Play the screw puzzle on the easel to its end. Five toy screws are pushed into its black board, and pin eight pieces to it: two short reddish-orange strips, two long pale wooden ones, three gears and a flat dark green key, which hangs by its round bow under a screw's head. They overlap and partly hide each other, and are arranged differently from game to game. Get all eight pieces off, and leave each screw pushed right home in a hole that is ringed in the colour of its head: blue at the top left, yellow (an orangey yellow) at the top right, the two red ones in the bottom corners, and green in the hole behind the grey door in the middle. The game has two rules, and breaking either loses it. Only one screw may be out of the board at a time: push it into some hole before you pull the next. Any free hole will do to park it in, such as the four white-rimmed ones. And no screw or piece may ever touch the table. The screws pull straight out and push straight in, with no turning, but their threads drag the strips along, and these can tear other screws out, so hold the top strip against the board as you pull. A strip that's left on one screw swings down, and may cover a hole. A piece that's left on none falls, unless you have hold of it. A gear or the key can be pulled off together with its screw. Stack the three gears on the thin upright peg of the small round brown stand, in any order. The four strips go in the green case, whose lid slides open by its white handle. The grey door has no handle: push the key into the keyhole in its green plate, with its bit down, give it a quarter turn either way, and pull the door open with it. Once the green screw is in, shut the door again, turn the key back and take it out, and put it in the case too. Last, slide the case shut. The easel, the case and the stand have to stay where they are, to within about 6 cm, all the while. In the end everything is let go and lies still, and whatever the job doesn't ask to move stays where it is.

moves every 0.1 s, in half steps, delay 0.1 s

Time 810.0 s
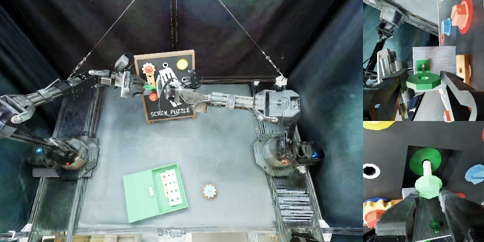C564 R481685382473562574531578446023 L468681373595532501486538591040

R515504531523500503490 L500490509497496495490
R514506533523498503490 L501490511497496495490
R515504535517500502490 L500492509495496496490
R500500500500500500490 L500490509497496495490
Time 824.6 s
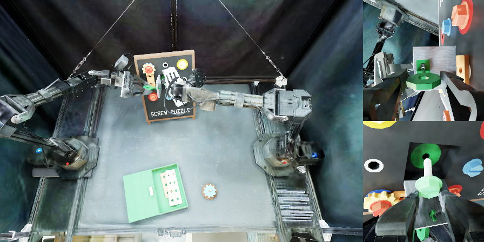C564 R482682379465566567532575443023 L468681373595532501486539591040

R495510503 L500492509
R495508503 L502492508
R496506500 L500492509
R496506500 L502492508
R496508500 L500492509
R495506503 L500492509
R497508502 L500490509
R497508502 L502492508
R497508502 L500490509
R497508502 L502490508
R497508502 L500492509
R494506501 L500492509
R496508500 L500490509
R497506502 L502492508
R495506503 L502492508
R496510500 L502492508
R494508501 L502492508
R497508502 L502490508
R497508502 L500490509
R497508502 L500490509
R497508502 L502490508
R497508502 L500494509
R496508500 L502492508
R497506502 L502490508
R496506500 L502492508
R497506502 L501492506
R496508500 L502490508
R494506501 L502492508
R494512506 L502492508
R496516509 L502492508
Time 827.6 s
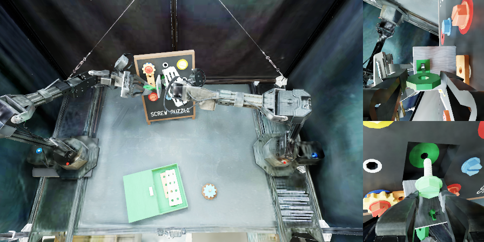C564 R482682379465566566532575442023 L468681373595532501486539591040

R493518513 L501492506
R496520518500498496490 L500490509
R497522515 L501492506
R495516516 L502492508
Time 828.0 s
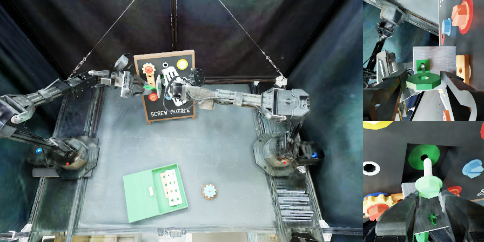C564 R481683381465566566533575442023 L468681373595532501486539591040

R494510515500500500490 L501492506
R493506513 L502492508
R493504513 L500492509
R494506515 L502492508
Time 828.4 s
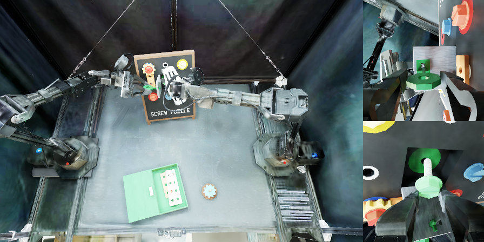C564 R481684382465566566534575443023 L468681373595532501486539591039

R495506516 L502492508
R496506518 L502492508
R502504515500502500490 L501492506
R507498517 L502490508
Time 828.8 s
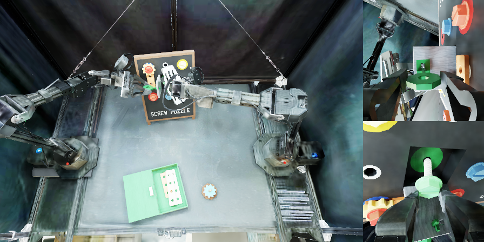C564 R480684383464566566533575443023 L468681373595532501486539591039

R510496517 L501492506
R510496517 L502492508
R515494519 L502494508
R519492521 L499494507
R514494524 L502492508
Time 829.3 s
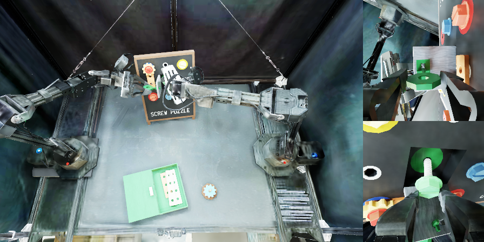C564 R481684383464566566533575442023 L468681373595532501486539591039

R503498517 L502492508
R504498519 L502492508
R499502514503502498490 L499492507
R499504514506502499490 L501492506
R503504514517500502490 L502494508
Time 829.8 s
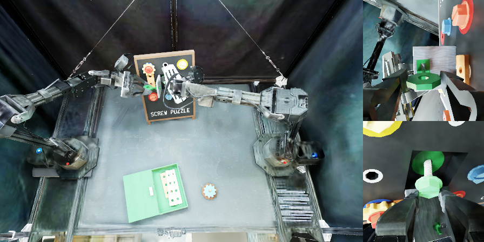C564 R481684384464566566533575443023 L468681373595532501486539591039

R510502513527498508490 L500494509
R511504512530496508490 L499492507
R510504510528494505490 L499492507
R509500511520496503490 L501492506
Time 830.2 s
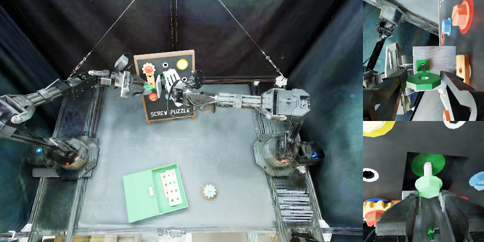C564 R481686384461556573530583453023 L468681373595532501486539591039

R507500512517496502490 L502494508
R509502511520496503490 L500492509
R509500511515498503490 L499492507
R507496508509498500490 L499492507
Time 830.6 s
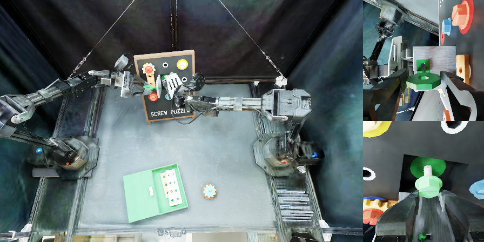C564 R481688385458548577530588462023 L468681373595532501486539591039

R507494508 L502492508
R508490507 L502492508
R508492507 L499492507
R507492508 L501492506
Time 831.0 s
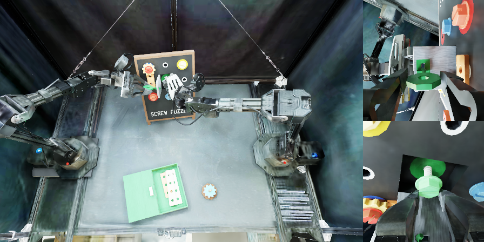C564 R481688385457546578530588464023 L468681373595531501486540591039

R507492508 L499492507
R509492509 L502494508
R507492508 L500494509
R508490509 L499492507
R508492507 L500492509
R509494509 L499494507
R508490509 L499494507
R506492506 L499494507
R507492508 L499492507
R507492508 L502492508
R507490508 L500494509
R507490508 L499494507
R507490508 L500492509
R507490508 L499494507
R509494509 L499494507
R508494507 L501492506
R507492508 L499494507
R506492506 L499492507
R508492507 L499494507
R507498512 L499494507
R502498515 L499494507
R503504521 L500492509
R502506524 L501494506
R502508524 L500492509
R501510527 L499494507
